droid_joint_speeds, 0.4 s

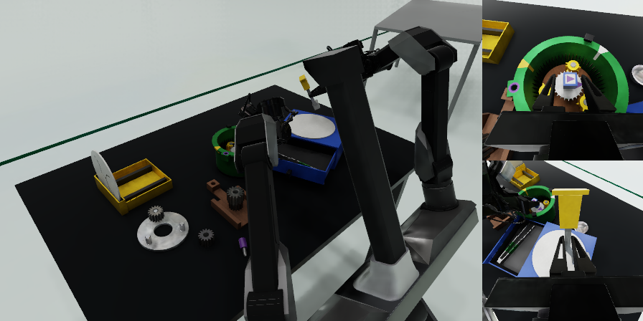R joints -16 77 -62 -3 53 -28, 416 -282 207, 62 61 -49, 69 -72 -3, 10. L joints -54 131 -109 -11 60 -14, 484 -20 97, 84 13 -53, 15 -99 0, 44. Camera -218 593 694, 61 -53 -59, -66 -75 0

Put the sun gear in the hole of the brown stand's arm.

[-0.16, 0.03, 0.10, -0.33, 0.26, 0.05, 1.00, 0.01, 0.05, -0.06, 0.00, -0.01, 0.00, 0.53]
